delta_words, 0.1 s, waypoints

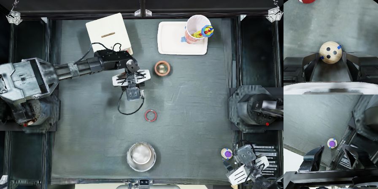R 353 786 -191, -18 94 31, 88 1 48, 61. L -46 835 88, 7 91 -42, -98 -1 -19, 40. Camera 849, -1 100 8, 100 1 0

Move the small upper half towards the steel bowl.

R left 1 down 5 near 1 tipaway 1 open 1 L right 1 up 1 away 1 tipaway 0 close 40
